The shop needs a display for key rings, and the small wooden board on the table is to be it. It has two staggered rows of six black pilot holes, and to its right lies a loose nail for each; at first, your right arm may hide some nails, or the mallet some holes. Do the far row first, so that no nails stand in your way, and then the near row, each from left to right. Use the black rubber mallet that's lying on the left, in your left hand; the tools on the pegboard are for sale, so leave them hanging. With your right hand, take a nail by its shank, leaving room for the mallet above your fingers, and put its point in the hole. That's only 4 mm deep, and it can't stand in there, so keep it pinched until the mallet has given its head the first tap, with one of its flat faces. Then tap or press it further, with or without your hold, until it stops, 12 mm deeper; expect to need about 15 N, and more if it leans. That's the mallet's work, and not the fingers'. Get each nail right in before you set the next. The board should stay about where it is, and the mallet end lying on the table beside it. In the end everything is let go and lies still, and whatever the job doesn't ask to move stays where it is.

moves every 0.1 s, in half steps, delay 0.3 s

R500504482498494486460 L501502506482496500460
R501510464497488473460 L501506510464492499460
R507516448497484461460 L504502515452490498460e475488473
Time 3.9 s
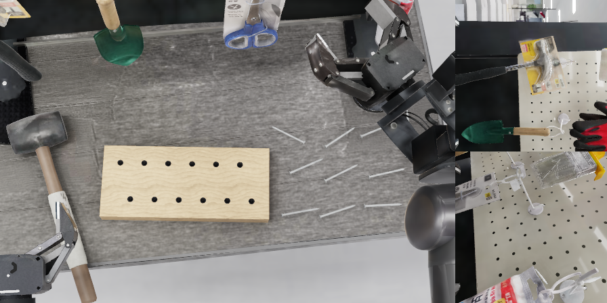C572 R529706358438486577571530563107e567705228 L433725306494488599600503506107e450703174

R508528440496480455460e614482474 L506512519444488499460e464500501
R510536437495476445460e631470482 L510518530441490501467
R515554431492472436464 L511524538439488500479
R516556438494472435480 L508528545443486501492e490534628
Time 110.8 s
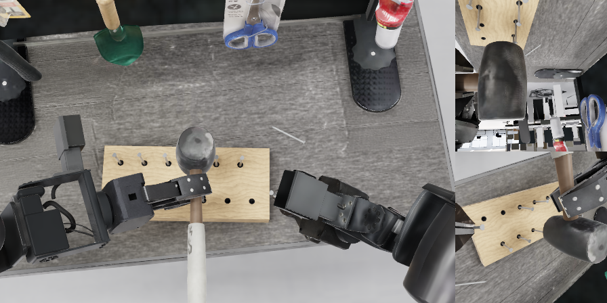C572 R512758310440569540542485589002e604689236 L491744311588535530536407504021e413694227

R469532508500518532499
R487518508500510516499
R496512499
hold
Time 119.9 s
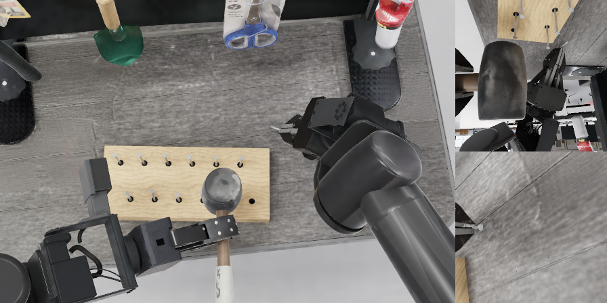C572 R521773339463588529470518406002e570698248 L500745296589535531535406503021e413698214

R495470463542450473499 L501496494
R491474457542450473499
R492478453540450475499
R490480452540450475499
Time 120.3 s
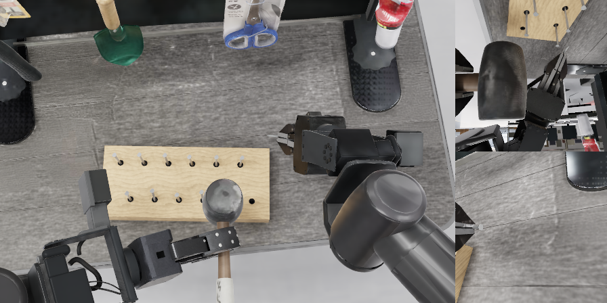C572 R520767334467584542506546412002e582698242 L500744293589535531535406504021e412698211

R492482453540450473499
R488484450540450473499
R490486452540450475499
R490492454540450475499
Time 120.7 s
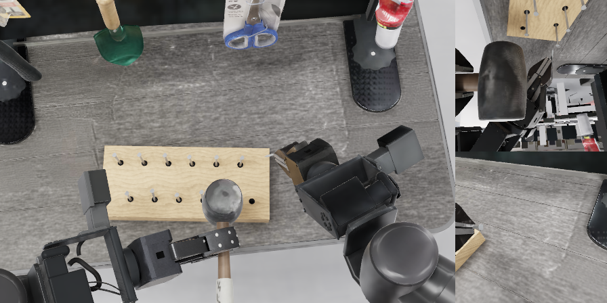C572 R518762326465576554544564438002e594695238 L500744293589534531535406504021e412698211

R491494457540450473499e534482488
R489496462540450473499e527484493
R488498464540452475499
R488502468540452475499
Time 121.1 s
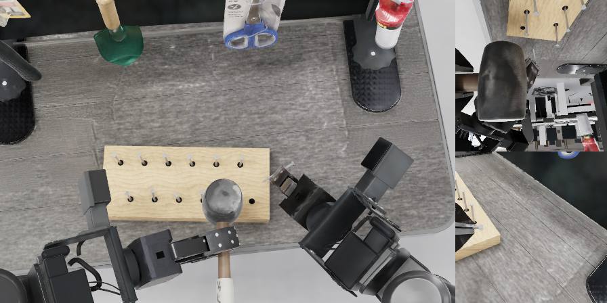C572 R516760317458566562573565480002e603691236 L500744293589534531535406504021e412698211

R489502476540452475499
R490506487540450473499
R491506493542452473499
R492508503540454475499
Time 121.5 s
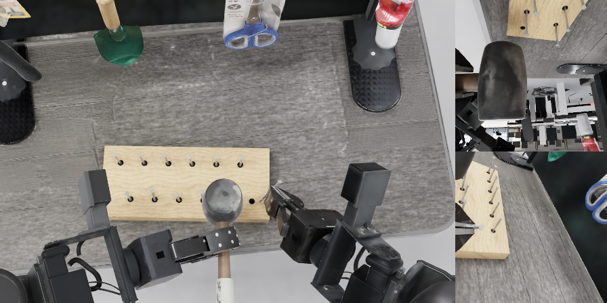C572 R513760310447556563583550525002e606688236 L500744293589534531535406504021e412698211

R489510507535456476499
R490508515533462480499
R488506519530468484499
R490506519524474485499
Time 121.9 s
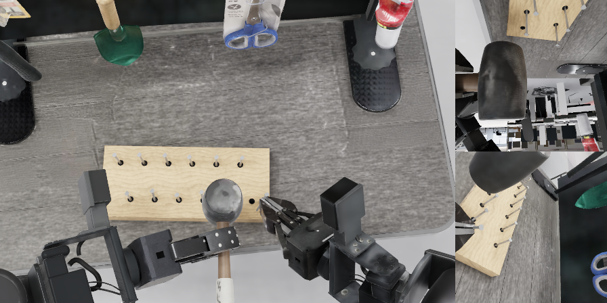C572 R511762308435550558574522563002e607686240 L500744293589534531535406504021e412698211

R490506519520476488499
R492500515511486493499
R495498509
R494494503e497506494
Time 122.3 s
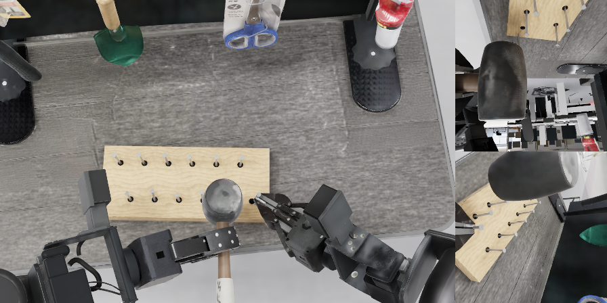C572 R510765310429547552560502580002e605685244 L500744293589534531535406504021e412698211

R494496501e499506492
R494496499
R496498499
R498496504
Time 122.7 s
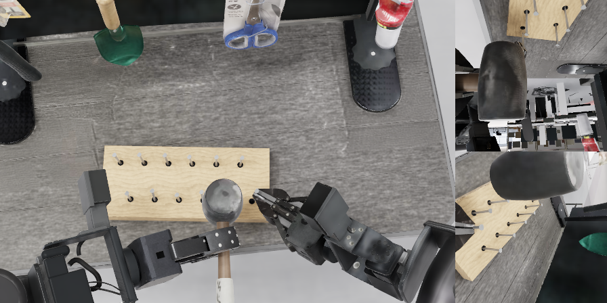C572 R510765312429548552559500581002e604686244 L500744293589534531535406504021e412698211

R498496504
hold
hold
hold
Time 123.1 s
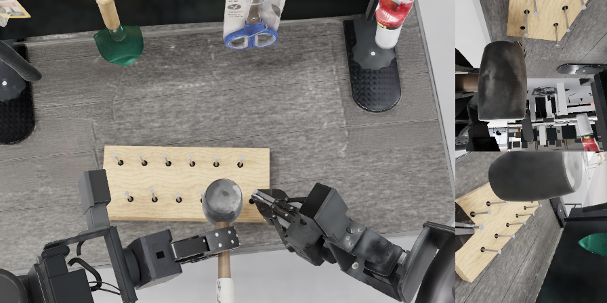C572 R509764312429547552559500581002e604686244 L500744293589534531535406504021e412698211

hold
R500500498 L500500498498502498490
R500498498
R500500498
R502502498
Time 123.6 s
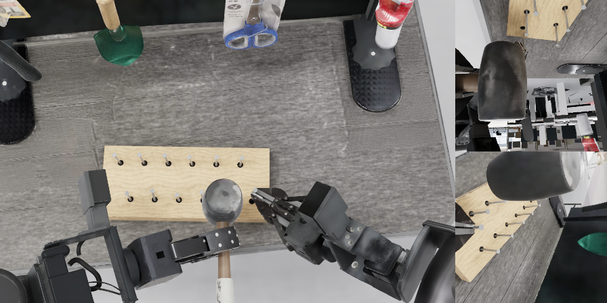C572 R509764312429547552559500581002e604686244 L500744293589534530534406504021e412698211

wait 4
L500500500500502500490
R502498500
R502500500
R500502500
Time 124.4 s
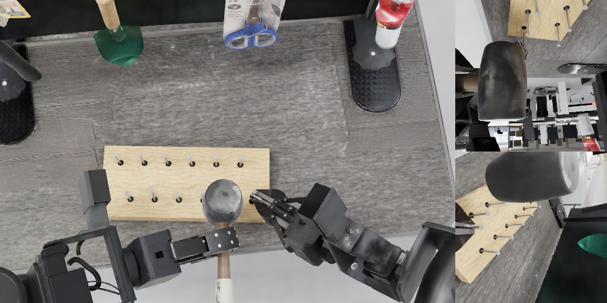C572 R509764311429547552559500581002e604686244 L500744293589534529534406504021e412698212

hold
hold
hold
hold
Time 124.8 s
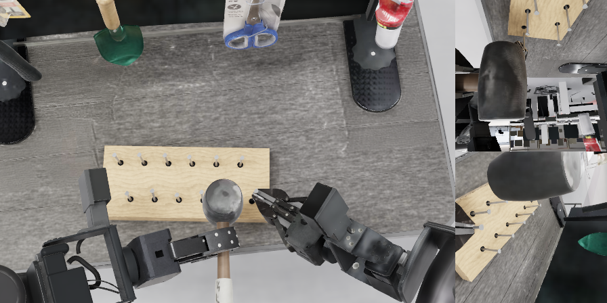C572 R509764312429547552559500581002e604686244 L500744293589534529534406504021e412698212

R496502498 L505502507
R494504497 L512504514500502500490
R496508498 L528506530
R498510500 L539508543
R502512500 L541510544501500496490
R502510500 L533514539
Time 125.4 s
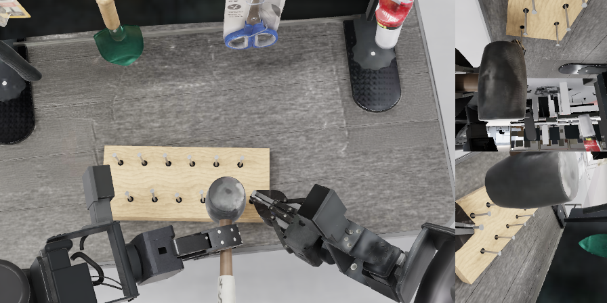C572 R509765311429547552559500581002e604686244 L502746295590534528535406504021e415699215

R500508500 L516524518
R498506500 L504528502
R498506500 L495532491
R500506500 L493534489
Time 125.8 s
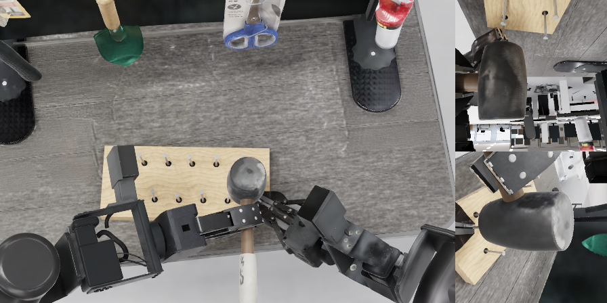C572 R509767311429547552559500581002e603687244 L508748302590532529533406503021e420700222

R500506498 L494534487
R500504498 L494532487497500506490
L496530487497500508490
L496528487495500507490
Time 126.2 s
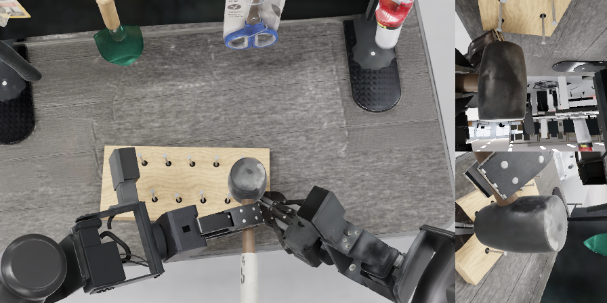C572 R509768311429547552559500581002e602688244 L508751302591529529530405502021e421700223

L494528487495500507490
L494528487495500505490
L494528487495502505490
L494528487497502508490
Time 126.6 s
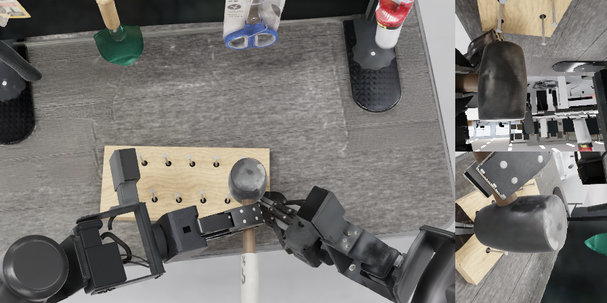C572 R509768312429547552559500581002e602688244 L508751302591529530530405502021e422700223

L494528487497500508490
L494528487497500508490
L494526487495500507490
L494526487495500507490
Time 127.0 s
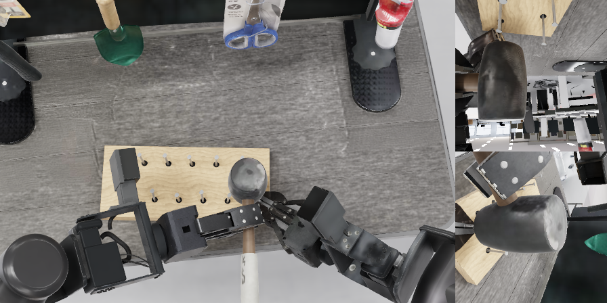C572 R509768312429547552559500581002e602688244 L508751302591529529530405502021e422700223

L494526487497500508490
L494526487497500508490
L492526487495502505490
L492526487495502505490
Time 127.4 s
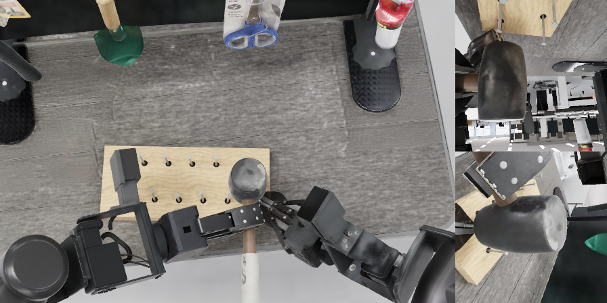C572 R509768312429547552559500581002e602688244 L509751302591529530530405502021e422700223

L493526489497500508490
L493526489497500508490
L493526489497500508490
R500500498500500500518 L490530487495500507490
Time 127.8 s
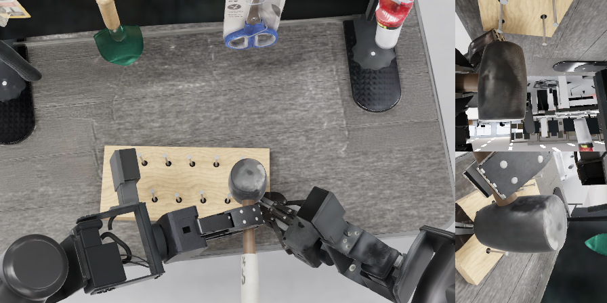C572 R509768311429547552559500581002e602688243 L508751302591529529530405502021e422700223

R502500496500500500518 L488534486495500505490
R520494486500500500514 L488534486497500506490
R539486481 L490532487497500508490
R564476474 L491528489497500508490
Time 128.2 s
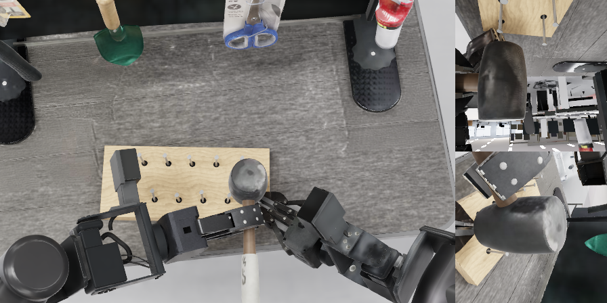C572 R509768310428547552559500581015e603687243 L508752302591529529530405502021e422700223

R579466468 L492530487495502505490
R589462469 L492530487495502505490
R590460471 L494528487497500508490
R586460475 L494530487497500508490
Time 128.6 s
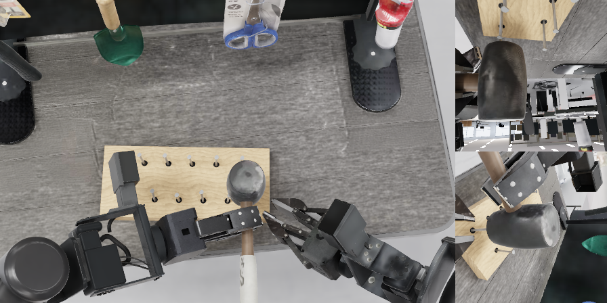C572 R518763305428547551558500581018e611682240 L508753302591529530530405502021e422700223

R583462478 L494532485495502505490
R569468485 L492534483495502505490
R558472489 L490538481495502507490
R535482494 L489542478495500509490
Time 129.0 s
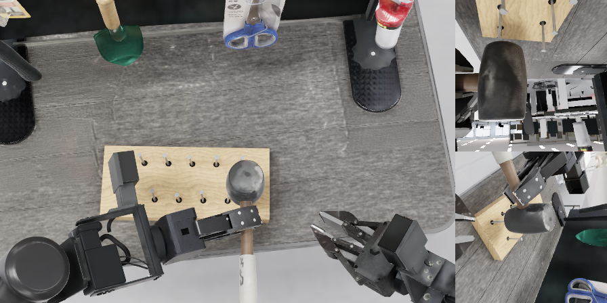C572 R534755299428547551558501581018e622671235 L508753302591528530529404502021e422700223

R522492499 L489544478495500509490
R508496503 L489544476495502509490
R505498505 L489544476495502509490
R503498504 L489542478493502511490
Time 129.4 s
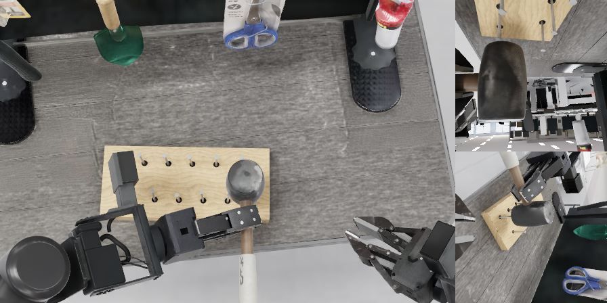C572 R541751297428547551558500581018e627664232 L508753302591527530528404501021e422700224

R503498504 L489542478493502511490
R501498504 L489542478493502511490
R501500506 L489542478495500511490
R501500504 L489542478495500511490
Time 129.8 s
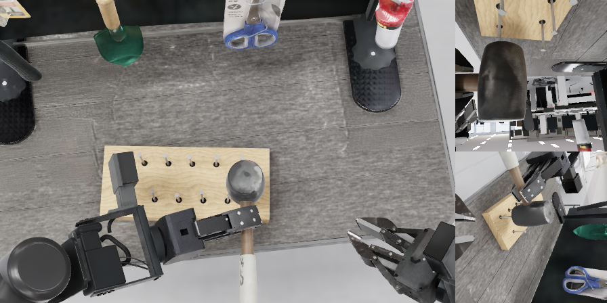C572 R542751297428547551558500581018e627664232 L508753302591527530528404501022e422700223

R501500504 L489542476493502511490
R501500504 L487542476493502511490
L487542478493502511490
L487542478493502511490
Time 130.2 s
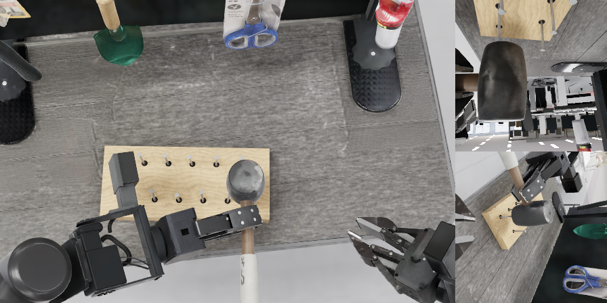C572 R542751297429547552559500581018e627664232 L508753302591527530528404501022e422700223

L487542478493502509490
L487542478493500509490
L487542478495500511490
L487542478495502511490
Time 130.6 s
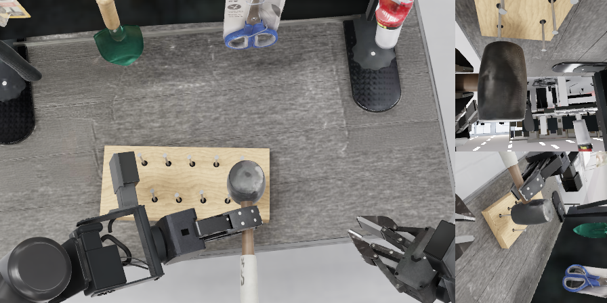C572 R542751297429547552559500581018e627664232 L508753302592527530528404501022e422700223

L487542478493502511490
L487542478493502511490
L487542478493502511490
L487542478495500511490
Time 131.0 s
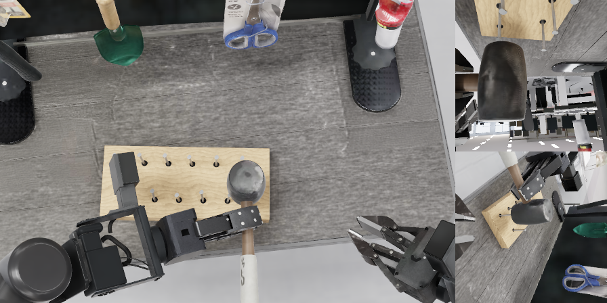C572 R542751297429547552559500581018e627664232 L508753302591527530528404501022e422700223

L491526489495500511490
L495510495493502511490
L498498502495502509490
L501484508497500506490
L501476506
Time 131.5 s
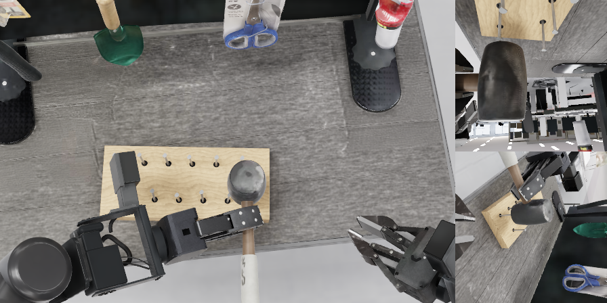C572 R542751297429547552559500581018e627664232 L508753302591530529531405502022e422700223

L499470504
L486472498501502504490
L474474495501504508490
L454470500503508523490
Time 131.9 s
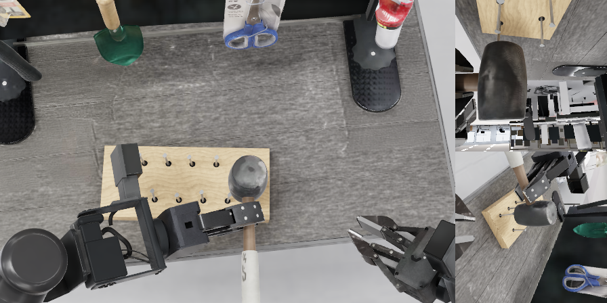C572 R542751297429547552559500581018e627664232 L508750303590533528533406504021e421699224

L437470504503514537490
L413464519508518547490
L398464527512520552490
L387472536515520552490
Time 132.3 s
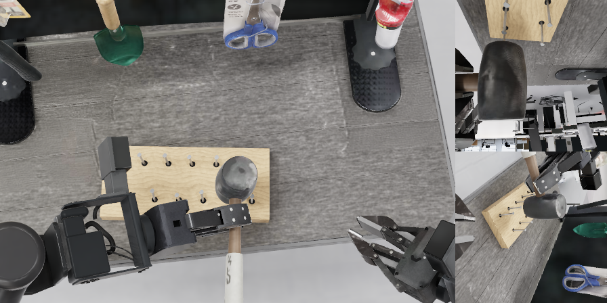C572 R542751297429547552559500581018e627664232 L500746301585548522549413501021e415696225

L382480539517522553490
L376492543517522555490
L373498548519520553490
L375512549521518553490
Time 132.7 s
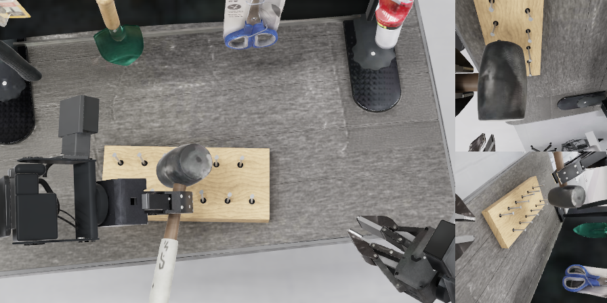C572 R542751297429547552559500581018e627664232 L478742306565575516576437485021e406686233

L379522547522518551490
L392536543524520549490
L396544541526520550490
L413562535528520550490
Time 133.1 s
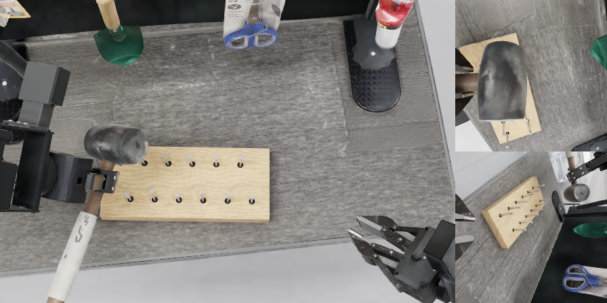C572 R542751297429547552559500581018e627664232 L453745315536591521590472466021e401677239

L423574533528518548490
L449584518522516535490
L463590509515510526490
L482584502508506515490
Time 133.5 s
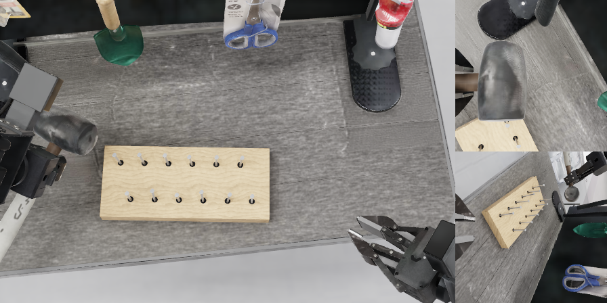C572 R542751297429547552559500581018e627664232 L434756324506593537587513453021e399675240

L496574499503502508490
L496548499
L498526498
L496508501
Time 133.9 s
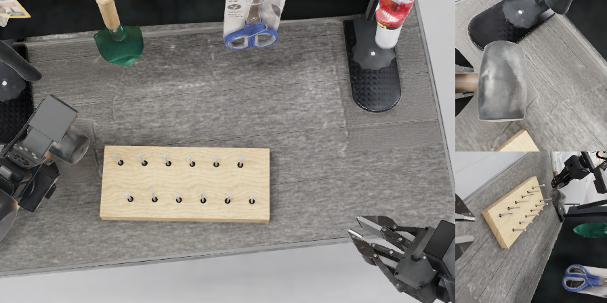C572 R542751297429547552559500581018e627664232 L429772326497590544582527450021e402679239

L498502500
L498500502
hold
hold
